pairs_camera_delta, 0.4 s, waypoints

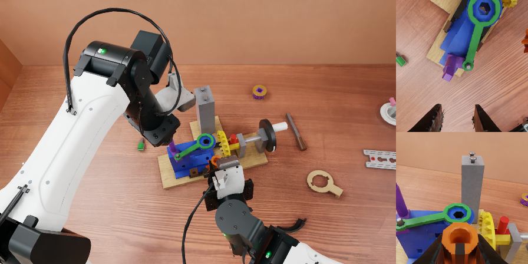R 44 74 606, -24 -70 67, 97 -25 8, 24. L -75 8 585, 18 41 89, 70 58 -41, 26. Camera 754, -6 -49 -87

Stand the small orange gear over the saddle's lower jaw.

R: position x=+10 y=+43 z=+66 rotation rx=-1.0 ry=+1.1 rz=+0.0 grip=-24 | L: rotation rx=+0.1 ry=+0.0 rz=+0.0 grip=+1
